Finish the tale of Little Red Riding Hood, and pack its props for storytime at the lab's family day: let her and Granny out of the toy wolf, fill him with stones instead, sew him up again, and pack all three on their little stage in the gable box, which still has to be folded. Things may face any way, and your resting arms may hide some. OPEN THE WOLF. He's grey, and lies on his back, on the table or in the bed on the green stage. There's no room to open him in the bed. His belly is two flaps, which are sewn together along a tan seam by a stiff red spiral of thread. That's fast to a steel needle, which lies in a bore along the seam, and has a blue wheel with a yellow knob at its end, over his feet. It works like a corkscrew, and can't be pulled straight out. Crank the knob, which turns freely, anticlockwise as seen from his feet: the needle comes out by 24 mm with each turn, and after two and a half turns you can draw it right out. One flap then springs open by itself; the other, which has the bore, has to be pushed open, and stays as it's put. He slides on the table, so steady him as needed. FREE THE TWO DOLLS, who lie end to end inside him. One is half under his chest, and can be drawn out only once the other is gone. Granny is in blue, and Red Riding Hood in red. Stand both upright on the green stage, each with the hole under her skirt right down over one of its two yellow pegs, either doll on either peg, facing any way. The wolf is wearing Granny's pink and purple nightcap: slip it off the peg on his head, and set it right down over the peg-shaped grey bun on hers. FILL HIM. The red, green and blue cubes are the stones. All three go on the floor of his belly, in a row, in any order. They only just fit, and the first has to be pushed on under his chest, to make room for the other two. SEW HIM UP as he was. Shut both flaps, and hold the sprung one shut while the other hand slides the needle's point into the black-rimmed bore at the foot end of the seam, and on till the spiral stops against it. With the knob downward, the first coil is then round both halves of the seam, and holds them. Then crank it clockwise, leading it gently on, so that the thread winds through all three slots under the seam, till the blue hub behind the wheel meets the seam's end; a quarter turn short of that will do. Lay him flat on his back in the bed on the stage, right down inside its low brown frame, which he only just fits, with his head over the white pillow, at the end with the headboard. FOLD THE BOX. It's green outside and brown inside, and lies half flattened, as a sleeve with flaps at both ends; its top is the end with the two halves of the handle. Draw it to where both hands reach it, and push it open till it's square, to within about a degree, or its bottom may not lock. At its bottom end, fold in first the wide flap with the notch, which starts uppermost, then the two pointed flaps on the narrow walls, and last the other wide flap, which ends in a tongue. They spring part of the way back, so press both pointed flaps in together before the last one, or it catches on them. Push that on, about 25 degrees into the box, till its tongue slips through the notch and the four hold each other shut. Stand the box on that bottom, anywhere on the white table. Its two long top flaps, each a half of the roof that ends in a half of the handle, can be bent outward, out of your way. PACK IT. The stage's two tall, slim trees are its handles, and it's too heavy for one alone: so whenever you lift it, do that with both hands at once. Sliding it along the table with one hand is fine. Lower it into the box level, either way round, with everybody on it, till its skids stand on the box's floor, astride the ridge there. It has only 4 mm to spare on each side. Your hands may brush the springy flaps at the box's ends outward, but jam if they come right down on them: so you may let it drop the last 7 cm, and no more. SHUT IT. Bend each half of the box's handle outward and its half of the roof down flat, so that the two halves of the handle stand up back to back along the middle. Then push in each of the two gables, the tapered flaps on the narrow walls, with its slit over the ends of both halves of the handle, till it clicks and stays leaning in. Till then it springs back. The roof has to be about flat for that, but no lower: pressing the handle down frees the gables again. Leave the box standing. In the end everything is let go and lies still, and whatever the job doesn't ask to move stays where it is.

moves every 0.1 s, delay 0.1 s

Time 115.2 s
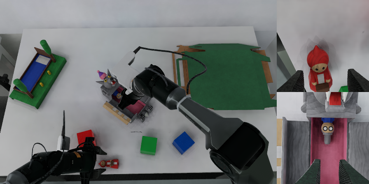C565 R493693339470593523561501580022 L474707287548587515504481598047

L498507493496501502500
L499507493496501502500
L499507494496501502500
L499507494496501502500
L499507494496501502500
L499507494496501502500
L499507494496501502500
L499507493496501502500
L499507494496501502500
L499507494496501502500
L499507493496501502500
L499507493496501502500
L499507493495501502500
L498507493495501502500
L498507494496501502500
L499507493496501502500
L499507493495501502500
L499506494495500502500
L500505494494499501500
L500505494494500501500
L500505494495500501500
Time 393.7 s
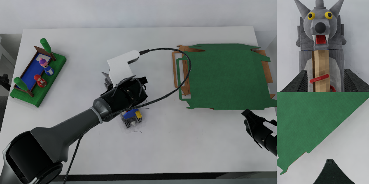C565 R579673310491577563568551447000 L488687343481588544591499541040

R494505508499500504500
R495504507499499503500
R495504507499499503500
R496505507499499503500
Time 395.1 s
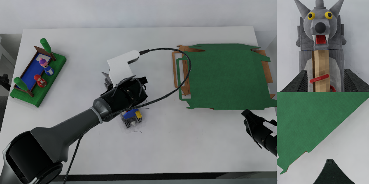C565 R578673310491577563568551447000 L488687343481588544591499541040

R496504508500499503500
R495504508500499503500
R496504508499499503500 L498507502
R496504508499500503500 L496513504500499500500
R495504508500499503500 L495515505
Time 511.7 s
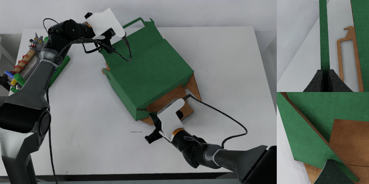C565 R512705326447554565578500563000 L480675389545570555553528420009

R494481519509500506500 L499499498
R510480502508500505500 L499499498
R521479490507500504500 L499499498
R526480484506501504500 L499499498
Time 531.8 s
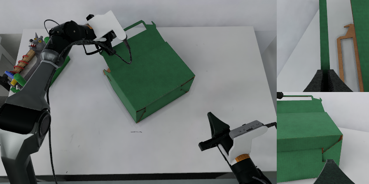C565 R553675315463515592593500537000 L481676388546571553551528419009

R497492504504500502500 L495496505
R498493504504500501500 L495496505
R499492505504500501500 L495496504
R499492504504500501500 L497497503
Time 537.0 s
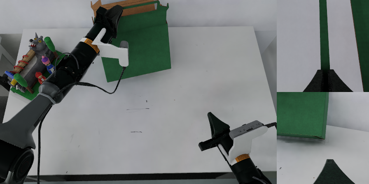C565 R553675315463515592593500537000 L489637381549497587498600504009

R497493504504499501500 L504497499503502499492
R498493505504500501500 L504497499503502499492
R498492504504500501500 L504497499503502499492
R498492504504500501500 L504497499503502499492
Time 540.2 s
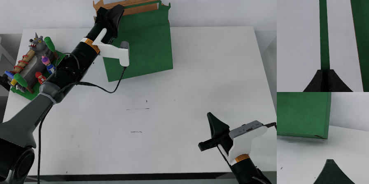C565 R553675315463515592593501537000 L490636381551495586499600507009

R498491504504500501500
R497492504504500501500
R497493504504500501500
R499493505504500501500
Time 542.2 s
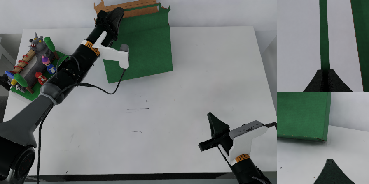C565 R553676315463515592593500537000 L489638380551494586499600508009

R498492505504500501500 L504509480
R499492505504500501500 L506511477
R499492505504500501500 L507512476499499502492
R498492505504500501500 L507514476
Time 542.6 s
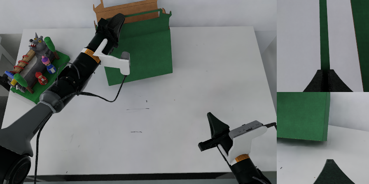C565 R553676315463515592593500537000 L490638374551492586498599510009

R498492504504499501500 L507515476499500502492
R498492504504499501500 L507516476
R498492504504500502500 L507518476
R497493504504499501500 L508519476498500503492
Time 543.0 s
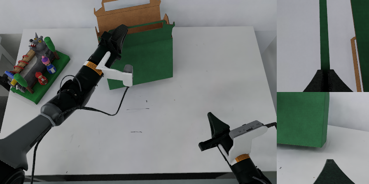C565 R553676315463515592593500537000 L492640365551491585498599512009

R497492504504499501500 L507519476498500503492
R498492505504500501500 L507519477
R498492504504500501500 L507518477499499502492
R498492504504500501500 L506517478
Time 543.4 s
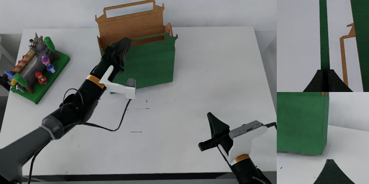C565 R553676315463515592593501538000 L494643357551492585498599511009

R498492505504500501500 L505513484
R498493505504500501500 L504511486
R498492505504500501500 L505510487
R498491504504500501500 L505510486501501502492
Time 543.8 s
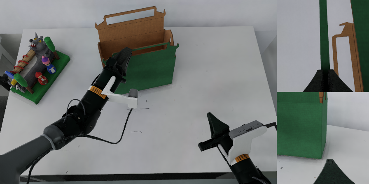C565 R553676315463515592593501537000 L495646352550492586498599511009

R498491504504499501500 L505508489
R498493505504499501500 L505507491
R498492505504499501500 L505507491
R497492504504499501500 L506507490
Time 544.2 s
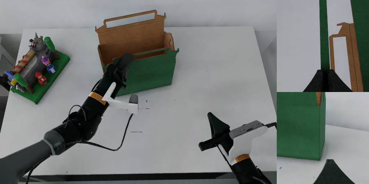C565 R553676315463515592593500537000 L495648348550491586498599511009

R497491504504500502500 L506507490501501502492
R497492504504500502500 L506507490
R498492505504500501500 L505506493
R499492505504500501500 L505506495
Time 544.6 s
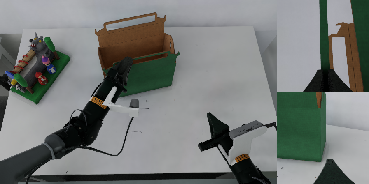C565 R553676315463515592593501538000 L495648346549491587498599512009

R498492505504500501500 L506506497
R498492504504499501500 L506506497
R498492504505499501500 L506506497
R498492504504499501500 L506506497
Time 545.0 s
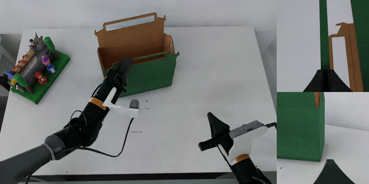C565 R553676315463515592593501537000 L495648346549490587498599512009

R497491504504499501500 L506506497
R497492504504500501500 L506506497
R497493504504500501500 L506506497
R498493505504500501500 L505506497
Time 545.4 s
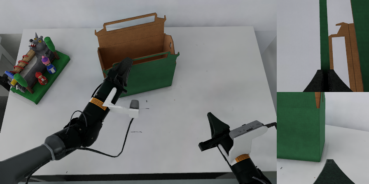C565 R553675315463515592593501538000 L495648345549490587498599512009

R499492505504500501500 L504505498
R498491505504500501500 L503504499
R498491504504499501500 L503504500
R498492504504499501500 L503505500
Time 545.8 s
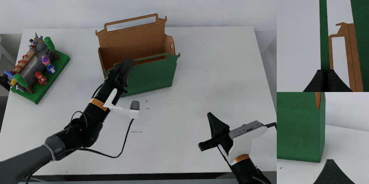C565 R553675315463515592593500537000 L496648345550490586497599513009

R498493505504500501500 L503505500
R497492504504499501500 L503505500
R497492504504500501500 L503504500
R498492505504500502500 L503504500
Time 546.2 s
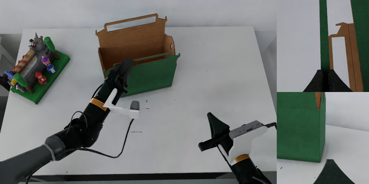C565 R553675315463515592593501538000 L496648345550490586497599513009

R498493505504500501500 L502504500
R498492505504500501500 L502504500
R498490504505500501500 L502504500
R498490504505500501500 L502504500
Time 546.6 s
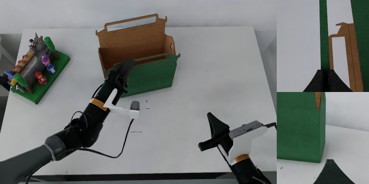C565 R553675315463515592593501538000 L496648345550490586497599513009

R498491505504500501500 L502504500
R498492505504500501500 L502504500
R498492505504499501500 L501504500
R498492505504499501500 L501504500
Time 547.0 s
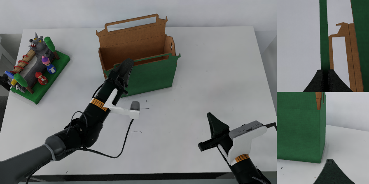C565 R553675315463515592593501537000 L496648345550490586497599513009

R498492505504499501500 L501503500
R497491504504499501500 L501503501
R497491504504500502500 L501504501
R497492504504500501500 L501503500
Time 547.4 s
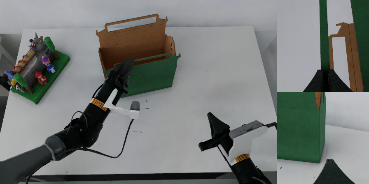C565 R553675315463515592593500538000 L496648345550490586497599513009

R498493505504500501500 L501503500
R499493505504500501500 L501503501
R499492505504500501500 L501503501
R498491504504499501500 L501504501
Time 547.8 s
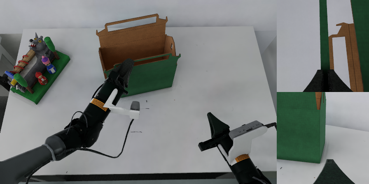C565 R553675315463515592593501537000 L496648345550490586497599513009

R498491504504499501500 L501503501
R497492504504499501500 L501503501
R497493504504499501500 L501503501
R497492505504500501500 L501503500
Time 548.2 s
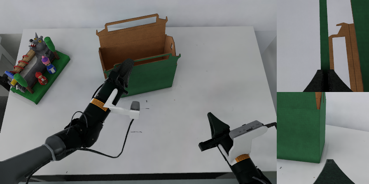C565 R553676315463515592593500537000 L496648345550490586497599513009

R497492504504500502500 L501503501499500500522
R498491505504500502500 L501503501499500500522
R498491505504500501500 L501503500500500500515
R498491505504500501500
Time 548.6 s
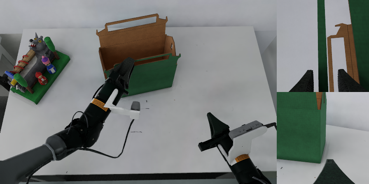C565 R553676315463515592593501537000 L497649345550491586497599512029

R498492505504500501500
R498492505504500501500
R498492505504500501500
R498492505504499501500
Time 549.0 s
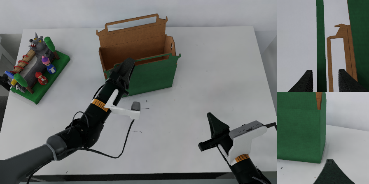C565 R553676315463515592593501537000 L497649345550491586497599513029

R498491505504499501500
R498491504504499501500
R497492504504499501500
R497493505504500501500
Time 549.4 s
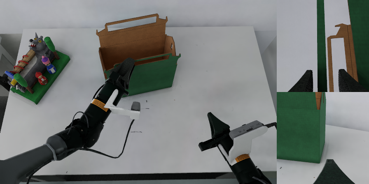C565 R553676315463515592593500537000 L497649345550490586497599513029

R497492505504500501500
R498491505504500501500
R498491505505500501500
R498491505504500501500
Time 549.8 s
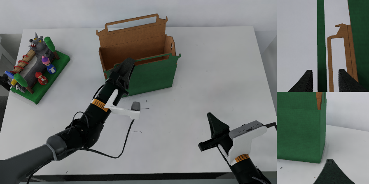C565 R553676315463515592593501538000 L497649345550490586497599513029

R498491505504500501500
R498491505504500501500
R498492505504500501500
R498492505504500501500
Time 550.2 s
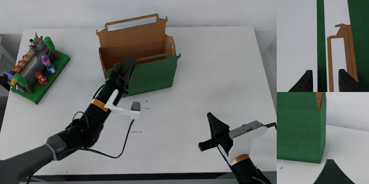C565 R553675315463515592593501537000 L497649345550490586497599513029

R498492505504499501500
R498491505504499501500
R498491504504499501500
R497492504504499501500
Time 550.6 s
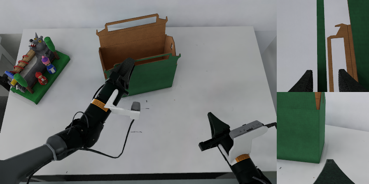C565 R553675315463515592593500537000 L497649345550490586497599513029

R497493505504500501500
R497492505504500502500
R498491504504500502500
R498491504504500501500
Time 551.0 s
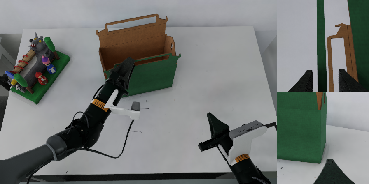C565 R553675315463515592593501538000 L497649345550490586497599513029

R498491505504500501500
R498493505504500501500
R498493505504500501500
R498492505504500501500
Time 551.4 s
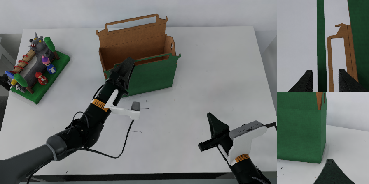C565 R553675315463515592593501538000 L497649345550490586497599513029

R498491504505500501500 L493503488
R498491504505499501500 L487507476499500501500
R498491505505500501500 L484494471502500499505
R498491505504500501500 L484477474505500495505
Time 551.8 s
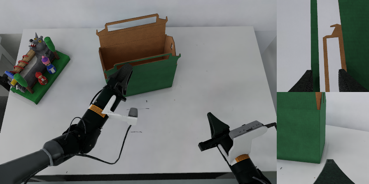C565 R553675315463515592593501537000 L495652340551492586495599512031

R498491504504499501500 L489461484507500491509
R499491505504500501500 L494455492507500490507
R498493505504500501500 L497454497507501490500
R497493504504499501500 L502455505501503487500
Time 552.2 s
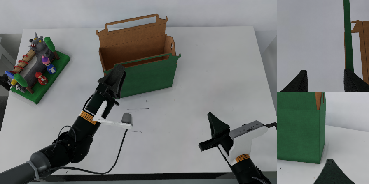C565 R553675315463515592593501537000 L491640335550481585504598519040

R498492504504499501500 L506460511495505484500
R498491504504500501500 L510469518489507482500
R497492504504499501500 L511477521485508482500
R497493504504499501500 L511487525482508484500
